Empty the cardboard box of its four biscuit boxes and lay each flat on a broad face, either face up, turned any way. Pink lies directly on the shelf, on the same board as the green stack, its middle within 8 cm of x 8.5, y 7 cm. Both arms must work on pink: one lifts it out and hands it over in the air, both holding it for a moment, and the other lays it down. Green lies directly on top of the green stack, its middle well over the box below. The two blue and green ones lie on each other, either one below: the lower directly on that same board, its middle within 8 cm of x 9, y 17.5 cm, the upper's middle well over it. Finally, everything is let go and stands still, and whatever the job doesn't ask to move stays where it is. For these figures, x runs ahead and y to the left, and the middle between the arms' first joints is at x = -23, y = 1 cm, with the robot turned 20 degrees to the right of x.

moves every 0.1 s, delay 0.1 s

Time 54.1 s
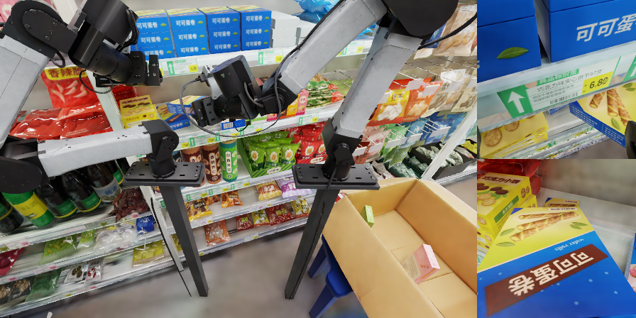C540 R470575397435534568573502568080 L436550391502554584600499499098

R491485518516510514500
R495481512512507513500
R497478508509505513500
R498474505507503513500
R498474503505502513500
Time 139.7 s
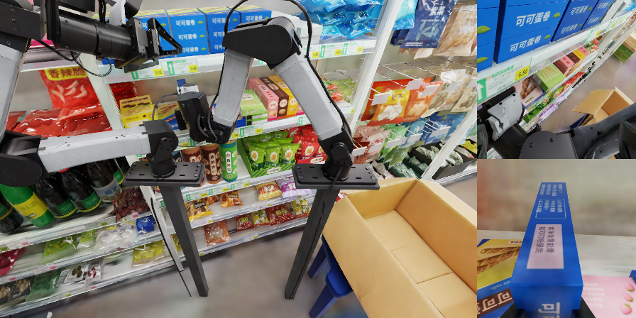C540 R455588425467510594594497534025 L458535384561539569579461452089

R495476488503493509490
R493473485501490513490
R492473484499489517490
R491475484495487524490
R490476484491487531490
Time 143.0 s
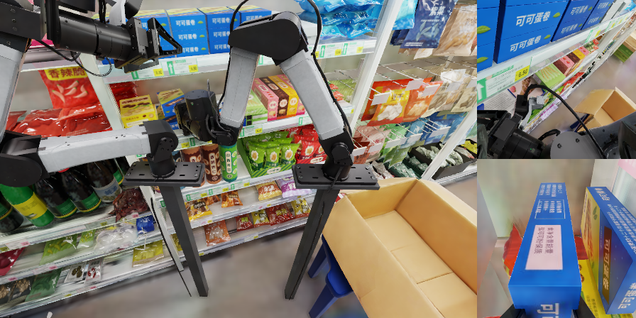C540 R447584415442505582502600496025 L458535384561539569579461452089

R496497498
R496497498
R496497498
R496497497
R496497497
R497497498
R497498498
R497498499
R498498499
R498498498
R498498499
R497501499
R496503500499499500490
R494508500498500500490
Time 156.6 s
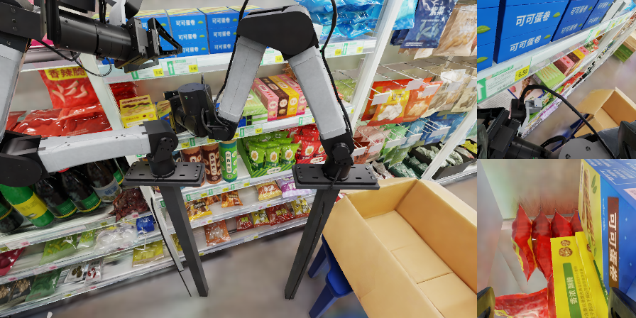C540 R442579410436506576498600491078 L458535384561539569579461452089

R495516513500501497500
R496514511500501497500
R497513510500500497500
R498514508500500496500
R498515508500501496500
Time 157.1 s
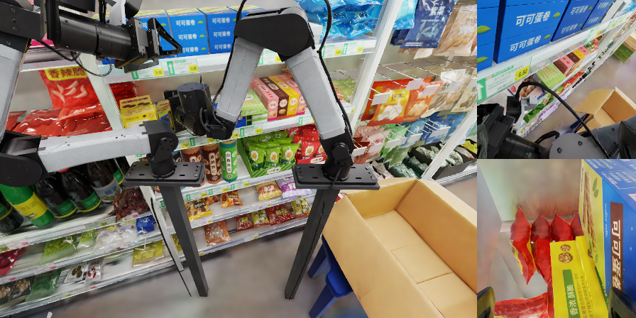C540 R441579412436506576498600491078 L458535384561539569579461452089

R498515507500501496500
R498514507500501496500
R499514507500501497500
R499514507500501497500
R499514507500501497500
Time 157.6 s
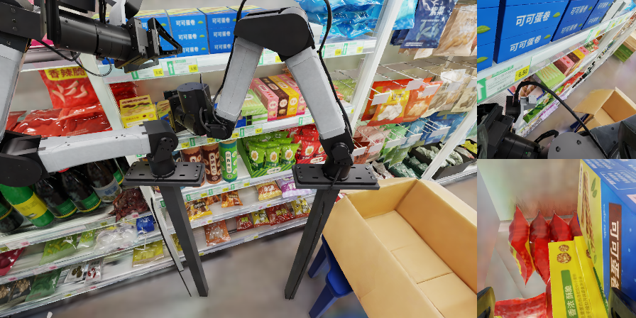C540 R441580412435506576499600491078 L458535384561539569579461452089

R499514507500501497500
R499514507500501497500
R499514507500502497500
R499514507500502497500
R500512506500501497500
R500509505
R500509505
R500509505
R500509505
R500509505
R500509504
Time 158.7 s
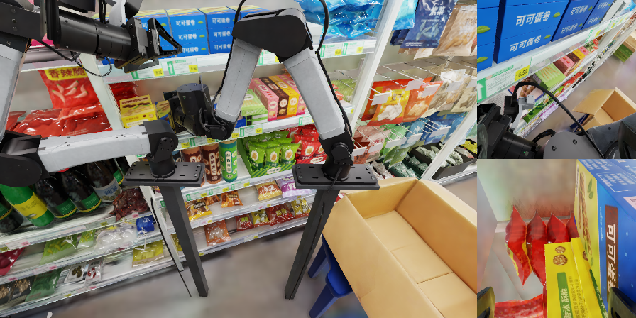C540 R440581413435507576499600491078 L458535384561539569579461452089

R501508502
R501507502
R502506501
R502505501
R502505501
R502505501
R502505501
R501501500
R502497500
R502492498
R503487496500500500500
R506486490
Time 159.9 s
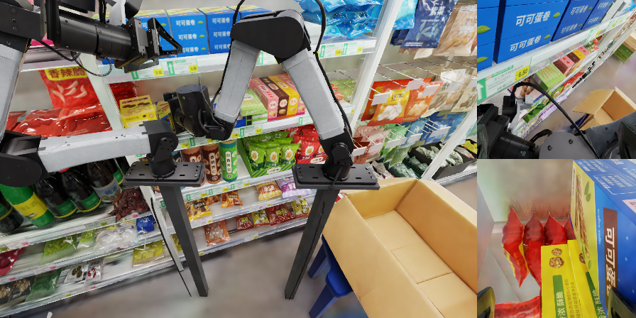C540 R440582413436507576501600491078 L458535384561539569579461452089

R509484485500499500500
R512486480500498500500
R514489477500497501500
R511494478500497502500
R509497481500498503500
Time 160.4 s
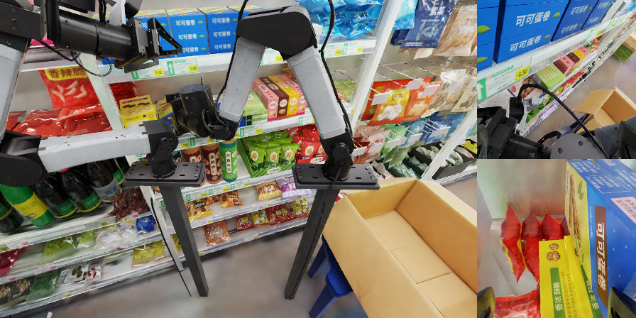C540 R443583410434510575504599490078 L458535384561539569579461452089

R506496487501499505500
R505495491501500506500
R503496493501500506500
R503496493501500506500
R503496493501500506500
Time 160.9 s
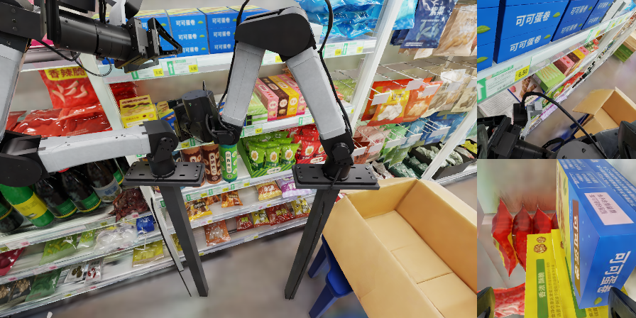C540 R444586408433511574506599490078 L458535384561539569579461452089

R503496493501500506500
R503497493501500506500
R503497493501500505500
R503495493501500505500
R503492493501500506500
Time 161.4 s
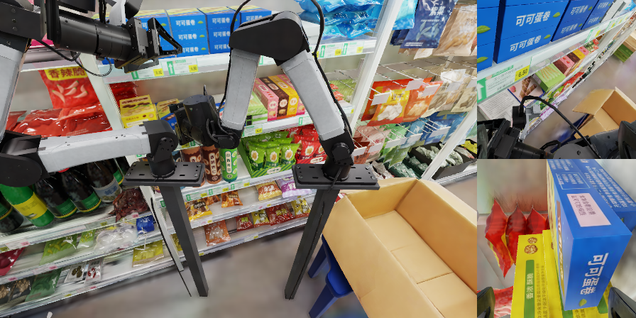C540 R444589408433511574506599490078 L458535384561539569579461452089

R503490493501500506500
R503490493501500505500
R503490493501500505500
R503490493501500505500
R503490493501500505500
R503491493501500505500
R503490493501500505500
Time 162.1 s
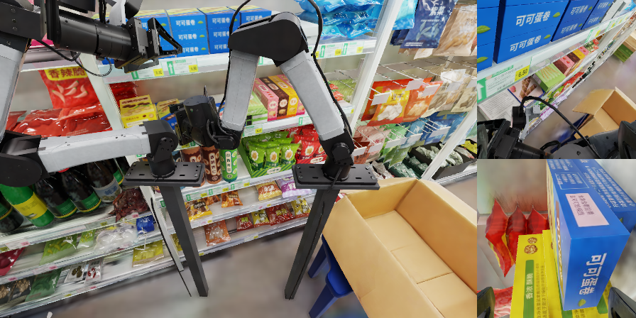C540 R444589408433511574505599490079 L458535384561539569579461452089

R502491494501501504500
R502491496501501504500
R502491497501501504500
R503491497501501504500
R503492497501501504500
R503492497501501504500
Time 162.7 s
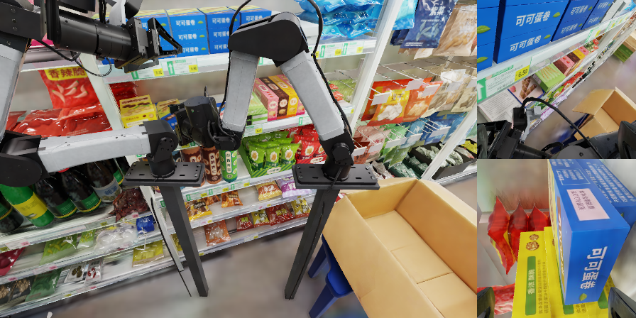C540 R444588407433510573504599490079 L458535384561539569579461452089

R503492497500501503500
R503493497500501503500
R503494497500501503500
R503493497500501503500
R503493497500501503500
R503493497500501503500
R503493497500501503500
R503493497500501503500
R502493497500501503500
R501491499501501504500
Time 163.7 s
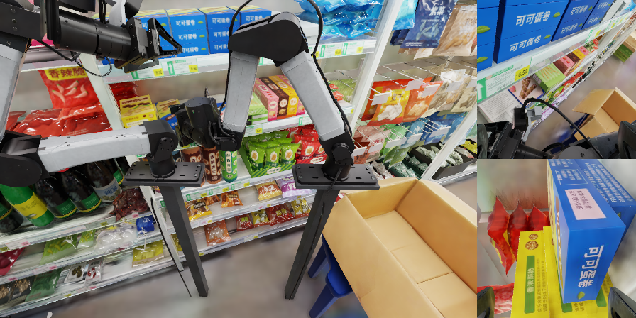C540 R445589406433510573504599490079 L458535384561539569579461452089

R501491500501501504500
R501492501500501503500
R501494501
R501494501
R501494501
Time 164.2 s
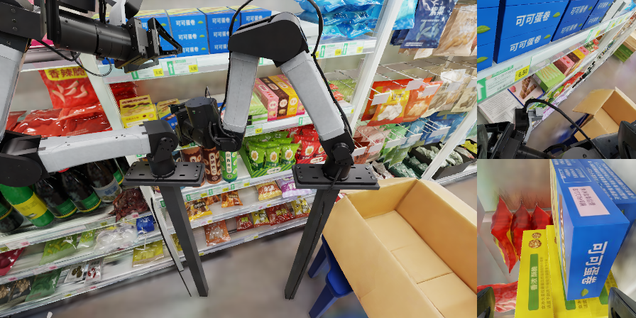C540 R445588406433509573503600491079 L458535384561539569579461452089

R501494501500501502493
R501494501500501502493
R501494501500501502486
R500494500500501502486
R501494500500501502490
R500494500
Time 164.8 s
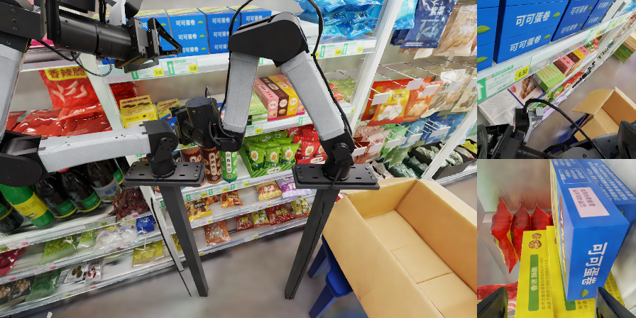C540 R445588406433509574503600491059 L458535384561539569579461452089

R500494500
R500495500
R500495500
R499494502
R498494505
R497494507
R496494509
R494494509
R493494511
R491494512500500502500
R489494512
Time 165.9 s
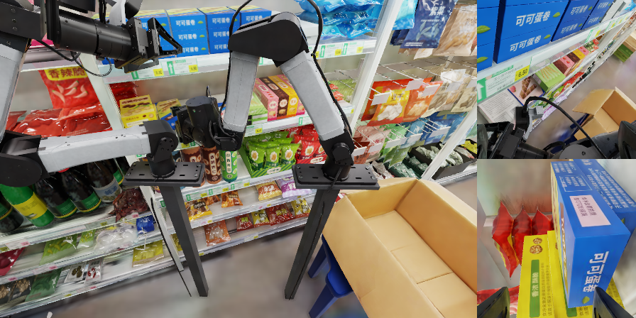C540 R445588408434508575502600491058 L458535384561539569579461452089

R489496512
R490500512
R490503511
R490504511
R489506510499498498500
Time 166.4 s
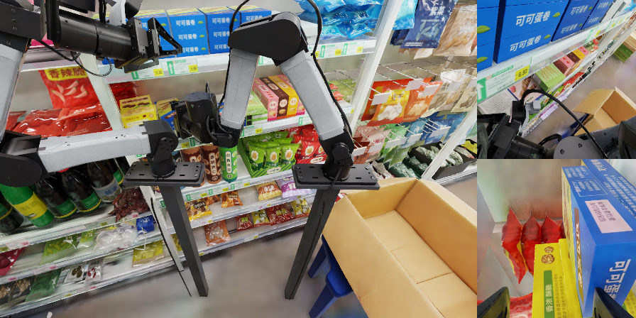C540 R444585411435505576498600492058 L458535384561539569579461452089

R489506511499498497500
R489507508499498497500
R491507506499498497500
R492508504499498497500
R492508504499498497500
